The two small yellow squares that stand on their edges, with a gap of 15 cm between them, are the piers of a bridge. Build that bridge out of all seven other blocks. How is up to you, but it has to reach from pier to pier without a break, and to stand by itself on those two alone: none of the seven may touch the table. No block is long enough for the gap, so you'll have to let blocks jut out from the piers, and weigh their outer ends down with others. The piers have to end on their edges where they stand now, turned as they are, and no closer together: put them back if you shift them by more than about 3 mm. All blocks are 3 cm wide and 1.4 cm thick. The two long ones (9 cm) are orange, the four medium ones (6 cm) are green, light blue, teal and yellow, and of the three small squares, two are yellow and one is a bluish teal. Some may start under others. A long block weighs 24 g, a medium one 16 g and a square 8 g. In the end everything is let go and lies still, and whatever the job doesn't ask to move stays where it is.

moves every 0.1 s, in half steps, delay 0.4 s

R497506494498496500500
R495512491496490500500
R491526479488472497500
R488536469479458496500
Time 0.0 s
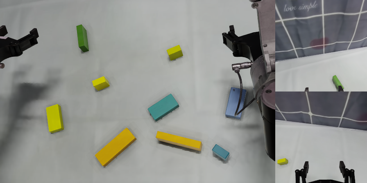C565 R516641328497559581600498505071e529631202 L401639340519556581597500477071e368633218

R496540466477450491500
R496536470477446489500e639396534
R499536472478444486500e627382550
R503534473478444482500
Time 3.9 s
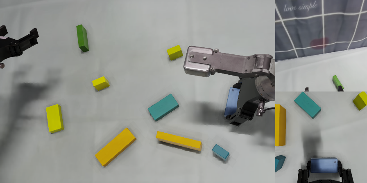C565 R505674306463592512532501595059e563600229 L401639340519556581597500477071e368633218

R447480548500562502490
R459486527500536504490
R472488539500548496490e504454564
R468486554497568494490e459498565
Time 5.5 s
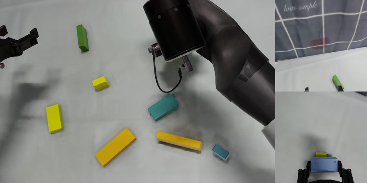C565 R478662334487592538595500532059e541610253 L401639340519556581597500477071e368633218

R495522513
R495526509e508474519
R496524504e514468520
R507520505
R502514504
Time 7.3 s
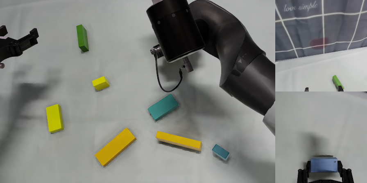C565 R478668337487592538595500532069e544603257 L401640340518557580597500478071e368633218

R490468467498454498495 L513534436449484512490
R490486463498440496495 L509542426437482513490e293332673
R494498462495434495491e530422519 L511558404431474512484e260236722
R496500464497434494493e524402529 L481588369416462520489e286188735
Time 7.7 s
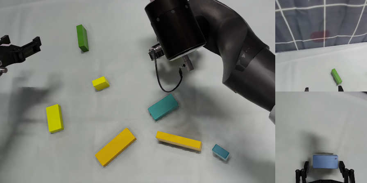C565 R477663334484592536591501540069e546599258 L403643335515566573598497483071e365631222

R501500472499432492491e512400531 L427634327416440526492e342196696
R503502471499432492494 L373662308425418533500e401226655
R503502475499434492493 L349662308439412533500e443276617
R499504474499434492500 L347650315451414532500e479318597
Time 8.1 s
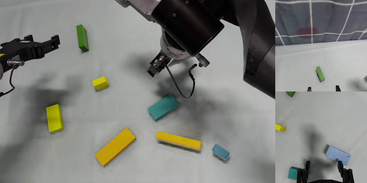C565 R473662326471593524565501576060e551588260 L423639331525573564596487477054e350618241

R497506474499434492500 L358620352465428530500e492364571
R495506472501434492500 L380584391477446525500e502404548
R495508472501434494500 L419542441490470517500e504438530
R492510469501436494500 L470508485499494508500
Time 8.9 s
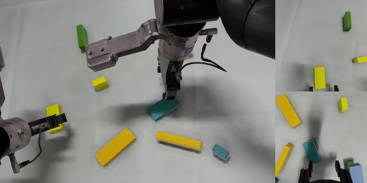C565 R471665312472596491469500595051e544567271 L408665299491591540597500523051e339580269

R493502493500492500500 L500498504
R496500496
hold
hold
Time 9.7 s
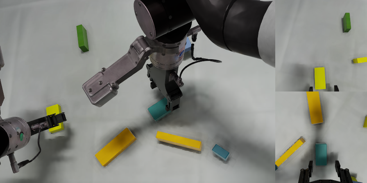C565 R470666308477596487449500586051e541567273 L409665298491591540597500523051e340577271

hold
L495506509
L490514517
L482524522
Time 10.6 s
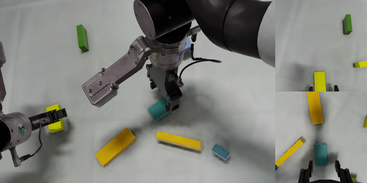C565 R470666308477596487449500586051e541567273 L407669302491591540597499523051e340577271

L498518500500500500488
L498512498500500500488
L498504500500500500470
L498502498500500500476
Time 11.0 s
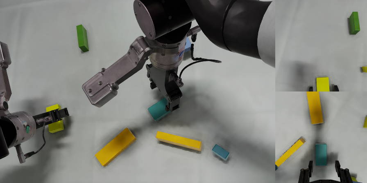C565 R470666308477596487449500586051e541567273 L405675304491591540597500523051e341577272

L500500500500500500484
L500500500500500502488e505494505
L500500498500500502489
L500500500500500500489
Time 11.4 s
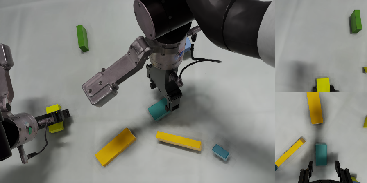C565 R470666308477596487449500586051e541567273 L405676304491591540597499523029e341578272

hold
hold
hold
hold
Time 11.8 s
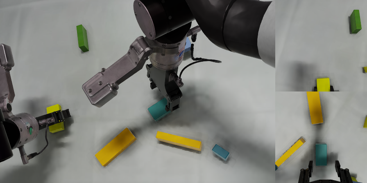C565 R470666308477596487449500586051e541567273 L406676304491591540597500523029e342578272

L500492500
L500484500
L515468510500512500490
L530454519500524500490
L539456528502544498490
L541468527502560498490
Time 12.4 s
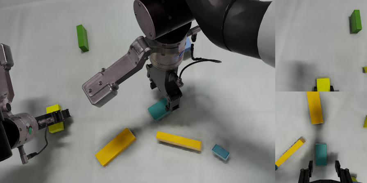C565 R470666308477596487449500586051e541567273 L406675303491592539598500521029e341576272

L531478525502562500490
L529482523502562500490
L525484523502562502490
L525484523504562502490
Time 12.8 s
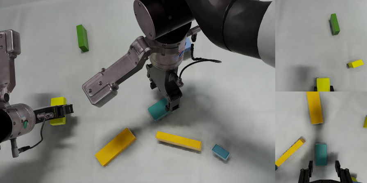C565 R470666308477596487449500586051e541567273 L413668307503592540600500492029e340571272

L525486523502562500490e493492493
L525488521502562500490e498496496
L527488525502560500490
L531488525500560500490
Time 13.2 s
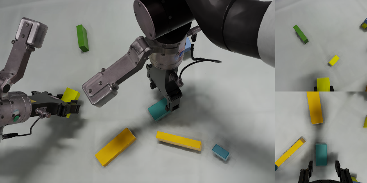C565 R470666308477596487449500586051e541567273 L420665310524591533582500443029e338566271

L531486527502554502490
L531488527502548502490
L522492518502530502490
L514494514502514500490e511502511
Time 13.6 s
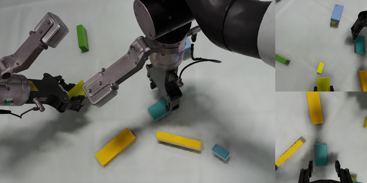C565 R470666308477596487449500586051e541567273 L426663313536591521553499415029e340563272

L507498505e502508502
L504498504
hold
hold
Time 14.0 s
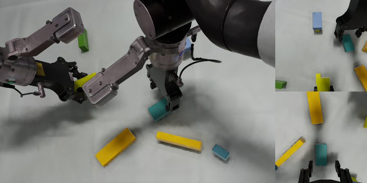C565 R470666308477596487449500586051e541567273 L431662317539591513532500405029e344561276

L503506510
L508512517
L510520519
L510524517
L505526509
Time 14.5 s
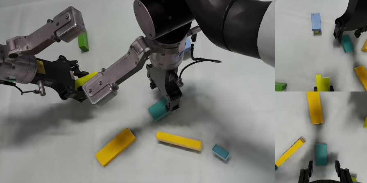C565 R470666308477596487449500586051e541567273 L431662318539591513531500405029e345562277

L502524504
L502518500
L500512500
L500504500
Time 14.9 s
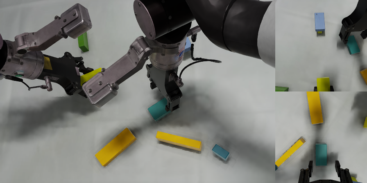C565 R470666308477596487449500586051e541567273 L432666321540591513531500405029e348563279

hold
hold
hold
L500502500500500502518
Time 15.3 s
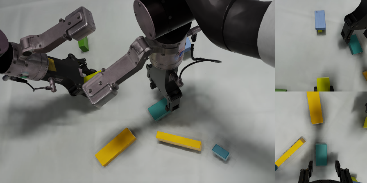C565 R470666308477596487449500586051e541567273 L432668321540591513531500405029e349565280

L500500500500500502518
R497508494 L502494498500500500514
R495516489 L502490498
R492524485 L486466502
R492530487 L468444506
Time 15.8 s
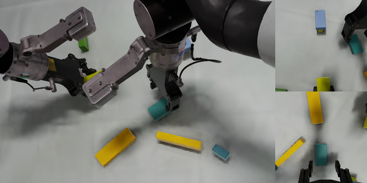C565 R470666308477596487449500586051e541567273 L432669321539591513531500405043e348564279

R495532491 L435434512
R499532494 L409436513
R500524498 L407450515
R500520498 L423460513
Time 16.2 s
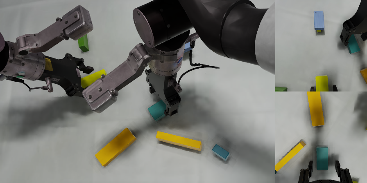C565 R468670306476596487449499586051e541569273 L430663321539591512531499405045e345562276

R500514500500500500488 L453476508e472502465
R502510500498500500488 L474486505e484508480
R502502500500500500470 L492494501
R502500500500502500476
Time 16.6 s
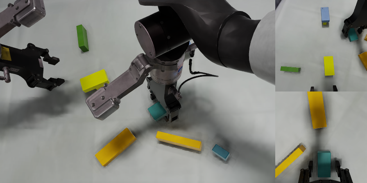C565 R468675305477596487449499586051e539572273 L413653322539591512531500405045e336557268

R500498500500502500485
R502500502500500500489
R500498502500500500489
R500498502500500500489
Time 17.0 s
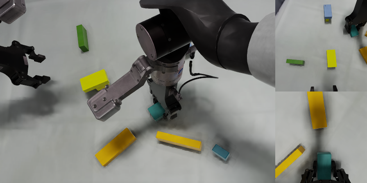C565 R468676305477596486449500586029e539573273 L410652323539591513531500405045e333557264

R502492502
R502486502
R509462521500504500490
R513440541500508500490
R523432580502518500490
R534436603502528500490
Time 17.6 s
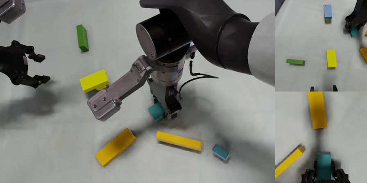C565 R468676305477596486449500586029e539571273 L410651323539591513531500405045e333557264

R534448601502526500490
R528458587502520500490
R514474555502512500490
R508486531
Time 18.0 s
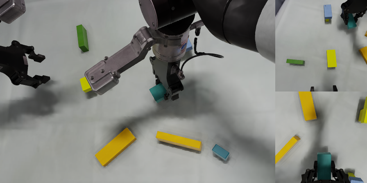C565 R474663320475596489462501592029e539567274 L410651323539591513531500405045e333557264

R499494510
R498496504
R496498498
hold
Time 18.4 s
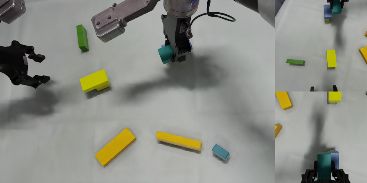C565 R477659330475596492469500595029e538566275 L410651323539591513531500405045e333557264

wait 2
R493502505
R487506512
R482512516
R480516518
R484520514
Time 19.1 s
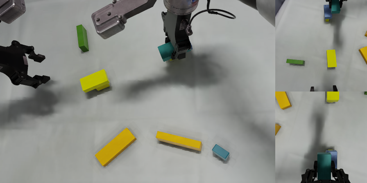C565 R477658331475596492469500595029e536566276 L410651323539591513531500405045e333557264

R487524512
R493524507
R496520502e485500506
R500514500e491494505
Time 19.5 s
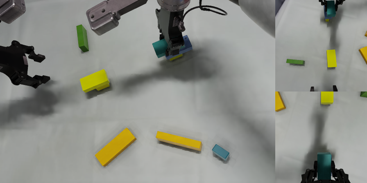C565 R473661334475596492468500595029e532568277 L410651323539591513531500405045e333557264

R504508502
R502504504
hold
hold
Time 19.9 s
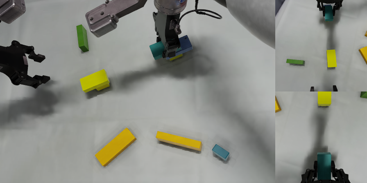C565 R472665334474596491468500595029e529570279 L410651323539591513531500405045e333557264

hold
hold
R502500500500500500518
R502500500500500500518
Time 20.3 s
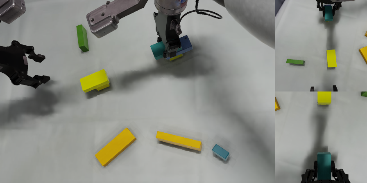C565 R472665335475596492468500595029e528569279 L410651323539591513531500405045e333557264

R500492500500500500514
R500486500
R507454493500506498500
R513428486500510498500
R534424460504522496500
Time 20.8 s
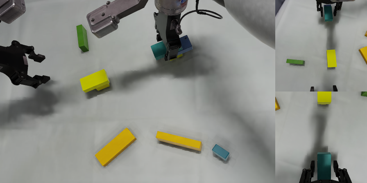C565 R472665335475596492468500595046e529568279 L410651323539591513531500405045e333557264

R554438431503534492500
R566462412503542488493 L507504491498498502500
R566480408503546488493 L512506482
R565494406499546488491 L536520449497492508500
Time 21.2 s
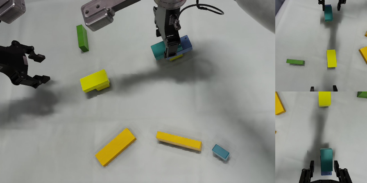C565 R477653329477597496481500598046e539562273 L410651323539591513531500405045e333557264

R564500408499548488495 L553532421495484513500
R562506410499548488500 L570538395490480517500
R561512406495546489500 L572540391488476520500
R563516406493546491500 L575542388486476520500
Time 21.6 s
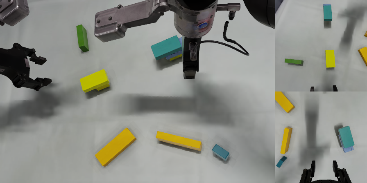C565 R489650313485599502511500599038e553558262 L412653320535592515537501407045e335558266

R565520404493544491500 L575544386486476520500
R571516415497536488500e529460440 L568538397488482516500e582548563
R565514422497528490500e531482436 L560532410491488511500e572548546
R539508451498516496500 L538522445495492505500
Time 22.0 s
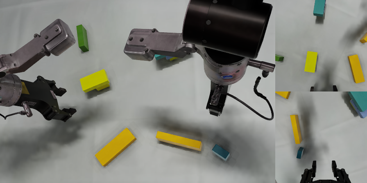C565 R502653293495600502547501588036e565560248 L427661298518597513556501417045e344565275

R517504476500508498500 L522512467
R505500491 L507504489
R501500494e498488500 L504502496
Re496486502
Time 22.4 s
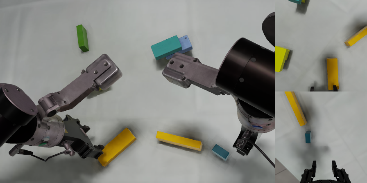C565 R512656281500600500561500579036e570557240 L436666284511599509563500422045e354571283

hold
hold
hold
hold
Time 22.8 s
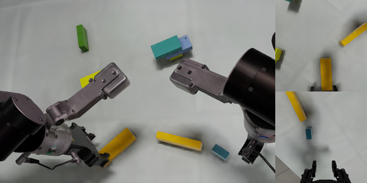C565 R513656280501600501562499578036e571557238 L436667283511599509563500422045e356573284

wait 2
L510506503
L519512506
L525520509
L525526509
L519530508
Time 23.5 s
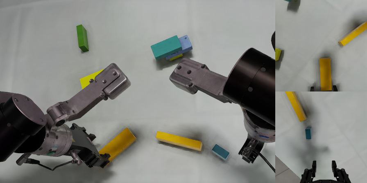C565 R513656280501600501562499579036e570556238 L438668283511599509563500422045e358574285

L513532505
L506528501
L502524498
L500516500500500500493e499520494
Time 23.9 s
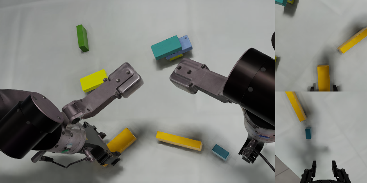C565 R513656280501600501562499579036e570556238 L442673285511599509563500422045e362577286

L498512500500500500493e497518494
L498504500500500500473
L496500502500500502477
L498498502500500500485
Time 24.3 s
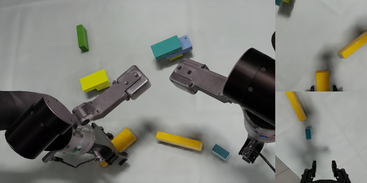C565 R513656280501600501562499579036e570556238 L443676285511599509563500422044e363579286

L498500502500500500488
L498500502500500500488
L498500502500500500488
L498490502
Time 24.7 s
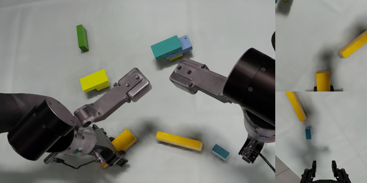C565 R513656280501600501562499579036e570556238 L443677284511599509563500422030e363581286

L498482504
L492458531500506500490
L485438558500514500490
L475434598504528500490
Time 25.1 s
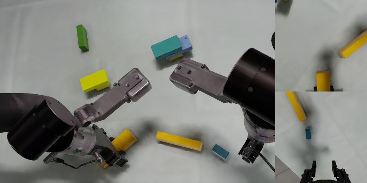C565 R513656280501600501562499579036e570556238 L443677285511599508563500422030e362579286

L468442619504540500490
L465452615502536500490
L468460602500528500490
L479476565500514500490
